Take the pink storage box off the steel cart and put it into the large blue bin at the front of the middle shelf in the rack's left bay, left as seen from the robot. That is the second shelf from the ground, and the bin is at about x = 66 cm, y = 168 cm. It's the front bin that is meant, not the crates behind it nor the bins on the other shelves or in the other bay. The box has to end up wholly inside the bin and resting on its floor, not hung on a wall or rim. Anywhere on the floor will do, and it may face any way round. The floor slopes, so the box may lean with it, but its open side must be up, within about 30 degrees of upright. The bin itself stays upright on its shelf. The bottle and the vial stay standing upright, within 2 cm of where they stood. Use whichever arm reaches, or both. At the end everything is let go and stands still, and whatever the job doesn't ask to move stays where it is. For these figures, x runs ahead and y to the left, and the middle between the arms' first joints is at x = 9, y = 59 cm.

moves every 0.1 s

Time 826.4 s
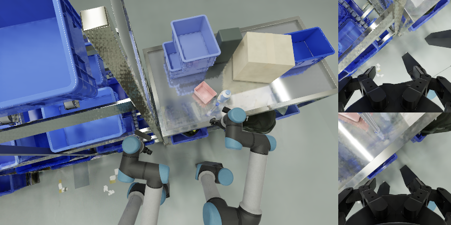C575 R578751290501600498590498457085 L456747258499600500590501457085

R495499506501501499500
R490499512502502498500
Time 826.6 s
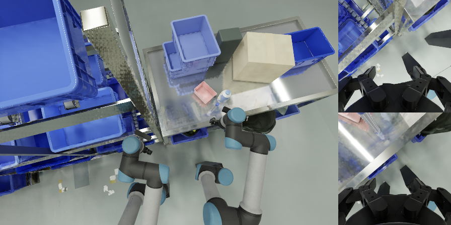C575 R577751291501600499590498456085 L456747258499600500590501457085

R480498524503505496491
R474498531504506495491
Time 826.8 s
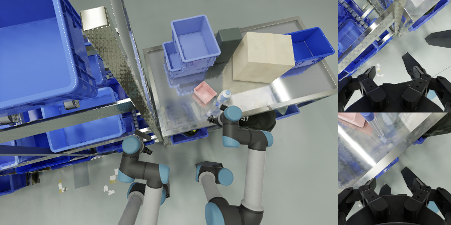C575 R574750296504600501588497453081 L456747258499600500590501457085

R464497543506508494487
R460497550508509493495
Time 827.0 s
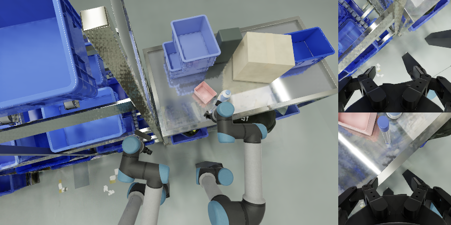C575 R567749304508600505586496449074 L456747258499600500590501457085

R458498557509510492491
R460498559509510491495
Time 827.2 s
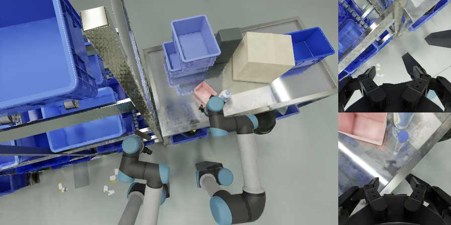C575 R562749311512599509583495444072 L456747258499600500590501457085

R464500562509509491491
R468501565509509491495
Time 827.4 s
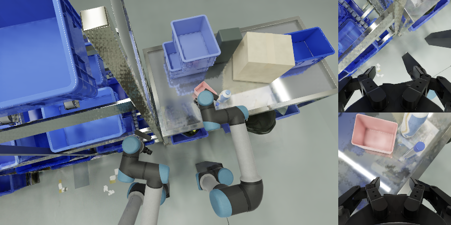C575 R554748326520597515578493438065 L456747258499600500590501457085

R475505568509509491492
R479506569509508491495
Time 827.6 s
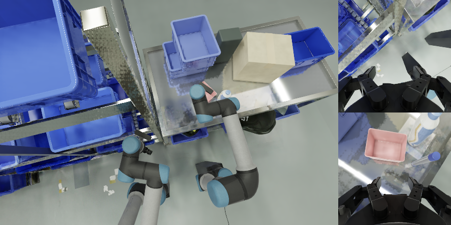C575 R549749338526595519574493433061 L456747258499600500590501457085

R483509568509507491491
R485510567509507492495
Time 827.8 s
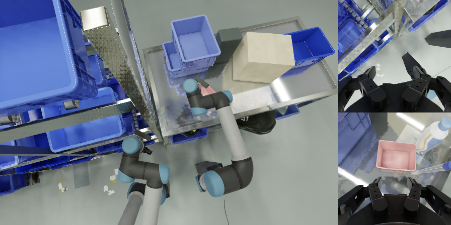C575 R546750351532592523571493430056 L456747258499600500590501457085

R489511559507506493491
R492511551506505493500
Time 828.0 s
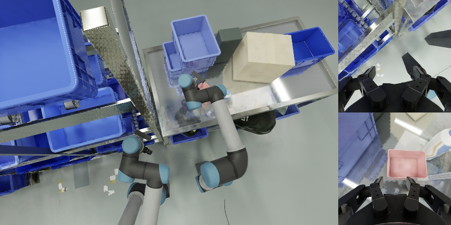C575 R545751362537589526568493427052 L456747258499600500590501457085

R495509535504503495491
R496508525503502496500
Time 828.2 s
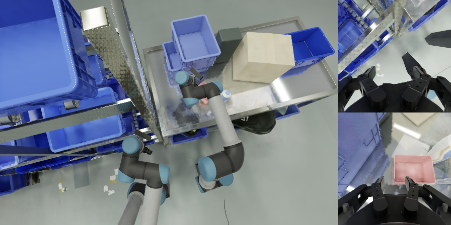C575 R544753368541587528566493425047 L456747258499600500590501457085

R497505511
R498504505
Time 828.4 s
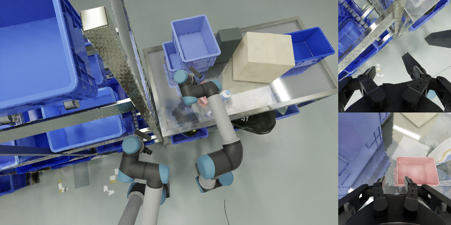C575 R544753370542586529566493425045 L456747258499600500590501457085

R499503500
R499503500
R499503500
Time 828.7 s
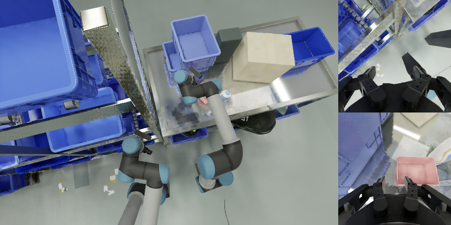C575 R544753370542586529566493425045 L456747258499600500590501457085

R500502500
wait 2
R505508501
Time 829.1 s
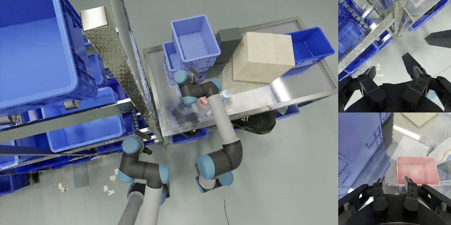C575 R544754370542586528566493425045 L456747258499600500590501457085

R510514502
R516523505500500500494
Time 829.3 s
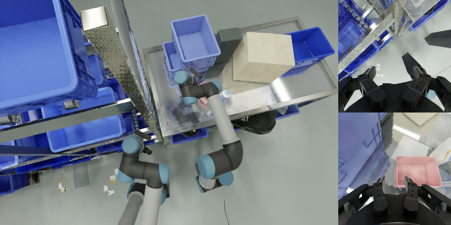C575 R545757371542586528566493425045 L456747258499600500590501457085

R519526507500500500494
R519527508500500500491
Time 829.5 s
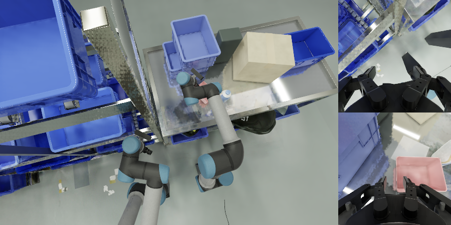C575 R549763372542586528566493425039 L456747258499600500590501457085

R517523507
R513519506500500501493
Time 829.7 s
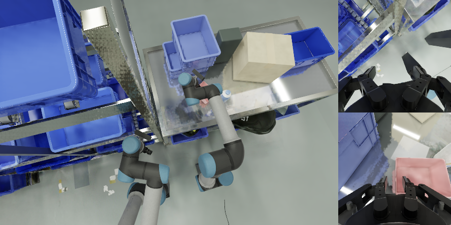C575 R551767373542586528566493425036 L456747258499600500590501457085

R512518505
R509515505500500500493
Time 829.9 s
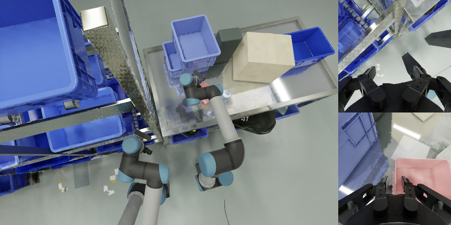C575 R553770374542586528566493425032 L456747258499600500590501457085

R508514504
R505508503500500500487
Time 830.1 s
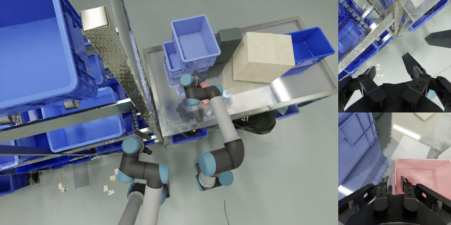C575 R554772375542586528566493425029 L456747258499600500590501457085

R504505501500500500490
R502502501500500500483
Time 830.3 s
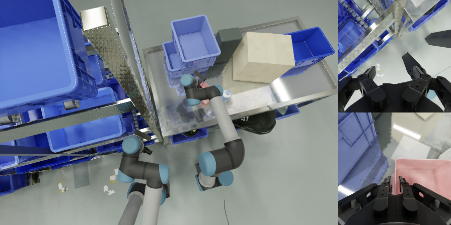C575 R554772375542586528566493425019 L456747258499600500590501457085

R502502501500500500492
R502501501500500500482
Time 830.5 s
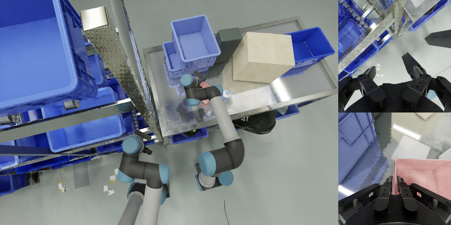C575 R555773375542586529566493425011 L456747258499600500590501457085

R501500500500500500489
R501500500500500500490
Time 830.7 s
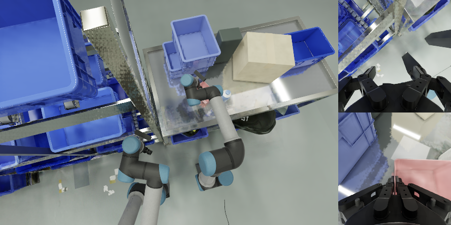C575 R555773375542586529566493425004 L456747258499600500590501457085

hold
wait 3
R497492500
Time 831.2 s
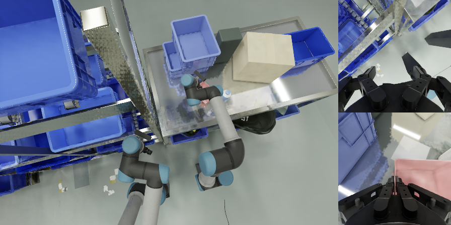C575 R555773375542586529566493425003 L456747258499600500590501457085

R494484499
R487468499
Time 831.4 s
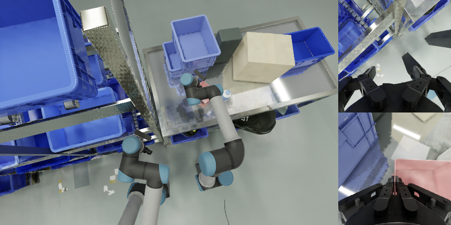C575 R554769375542586528566493425003 L456747258499600500590501457085

R483459499500499501497
R473450486499489501497
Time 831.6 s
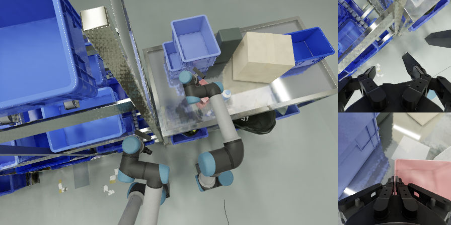C575 R551764375542586528566493425003 L456747258499600500590501457085

R467450473498478502497
R464456459498469502497
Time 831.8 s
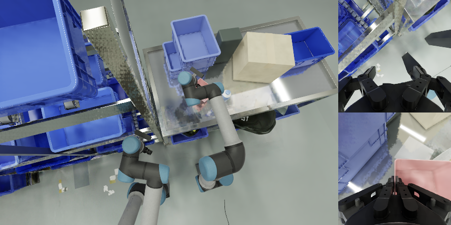C575 R546755371537587532574492433003 L456747258499600500590501457085

R467463455498467503497
R471472450498466502497
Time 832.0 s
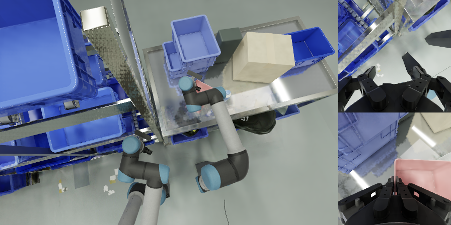C575 R539747361526589538589493455003 L456747258499600500590501457085

R474475448498465502497
R478480446498465501497
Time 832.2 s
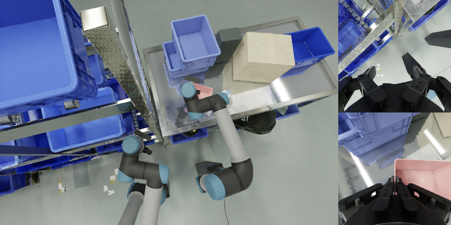C575 R535745354519589541595493470003 L456747258499600500590501457085

R481481444499465501497
R484484443499465500497
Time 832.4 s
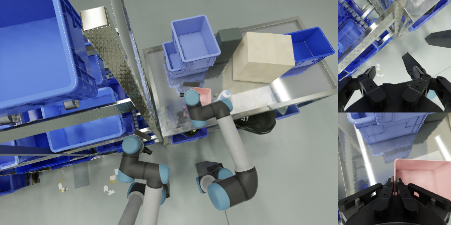C575 R531741342507590543600494497003 L456747258499600500590501457085

R487484441499465500497
R489486440499465500497
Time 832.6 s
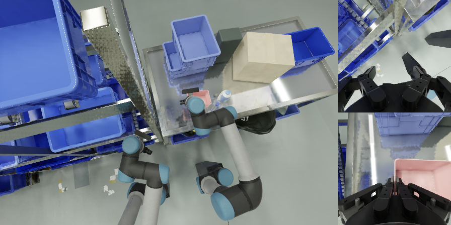C575 R529739334500591543599494514003 L456747258499600500590501457085

R491487439500465500497
R492489439500465500497
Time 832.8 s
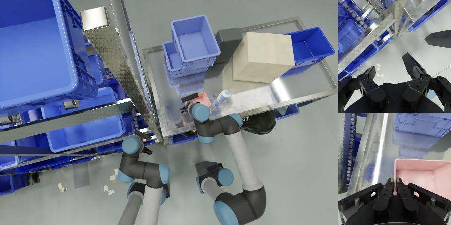C575 R526737320488591540591494541003 L456747258499600500590501457085

R494489439500465499497
R494490439500465499497
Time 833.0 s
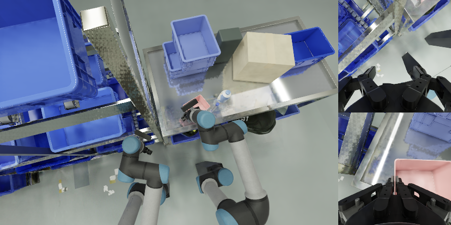C575 R525735309480591536580494560003 L456747258499600500590501457085

R494491439500466500497
R493492439500466500497
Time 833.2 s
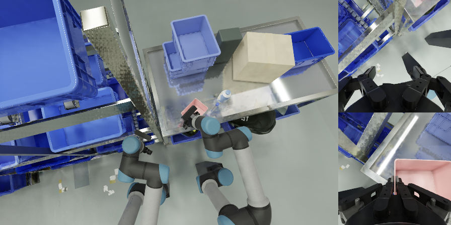C575 R524734298472591531565494576003 L456747258499600500590501457085

R493493439501466500497
R492493441501465500497
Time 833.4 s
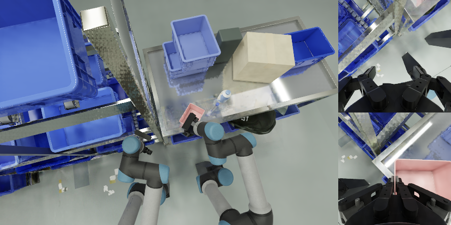C575 R522733287466591524547494588003 L456747258499600500590501457085

R491494441501465501497
R488494443500465501497 L502494498502501498494
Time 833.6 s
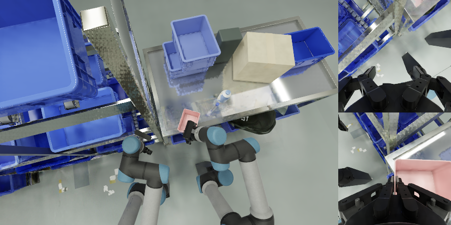C575 R520732277461591516526494596003 L456747257499600500590501457085

R487493444500465502497 L505488496504502496494
R484493448500465502497 L509476493509504493488
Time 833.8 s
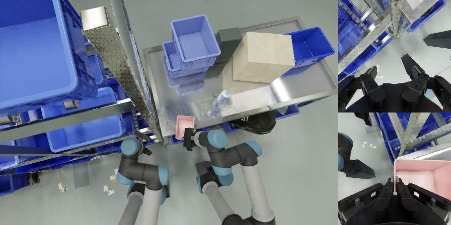C575 R518731267458590507504495600003 L457745257502600503589499455079

R482493449500465502497 L511467491512505491493
R478494453500466502497 L513459490515507489488
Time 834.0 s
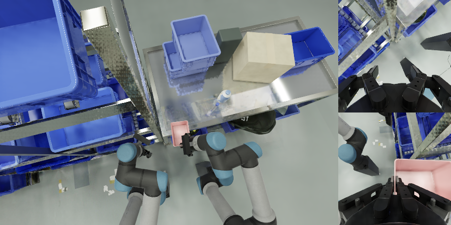C575 R514730258456590497483495598003 L459739255509599510588497452073

R476494455500465502497 L514456490516508488493
R473494461500466502497 L513455494516508487488
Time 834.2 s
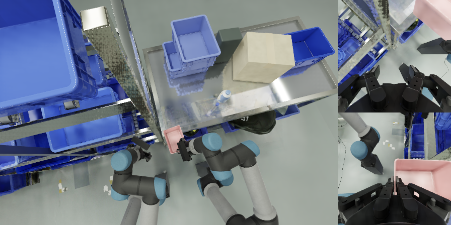C575 R510730250457589487462495592003 L462731253517597519585495447067

R472494463499466502497 L511456496516508487493
R474495470499470502497 L509458501515508487488
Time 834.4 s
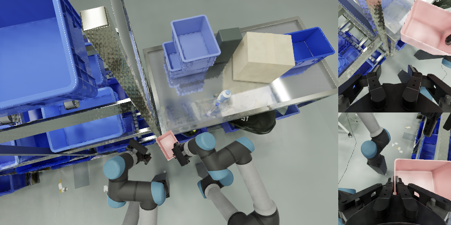C575 R505729244460589477444495582003 L464724253526593527582493443061

R478496474499473502497 L509460504515509487493
R484497482500481502497 L511474510513508488488
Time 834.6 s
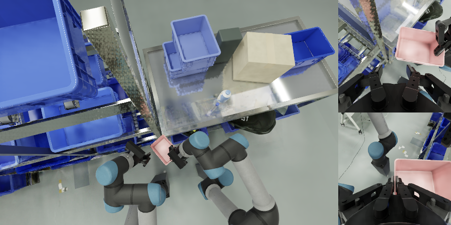C575 R501729240463588471431495572003 L466717254536587533578492438055

R488497486500486501497 L514489514511507490493
R494497493500494501497 L513504513506504494488
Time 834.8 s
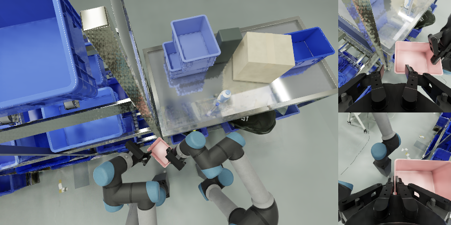C575 R499729238465588468426495567003 L468716256542583537575491434048

R497497497 L509509509503501498493
R500498499 L504507503500500500494
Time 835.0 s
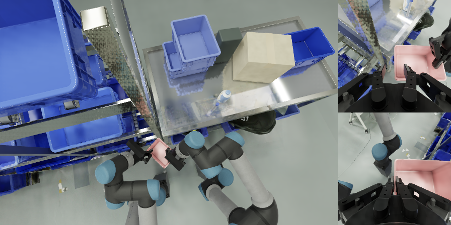C575 R499729237465588467426495567003 L470718258543582537574491433043

L502502501
hold
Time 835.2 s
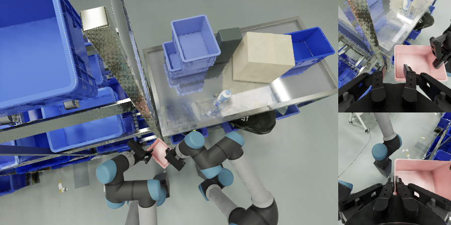C575 R499728237465588467426495567003 L470718258543582537574491433042

hold
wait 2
L503503503
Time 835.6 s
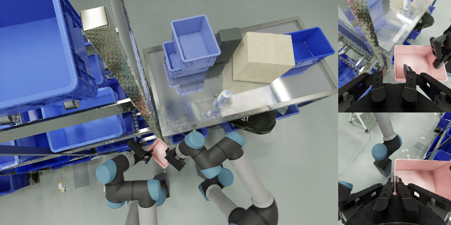C575 R499728237464588467425494566003 L470718258543582537574491433042

L506508506
L509513508499500500493
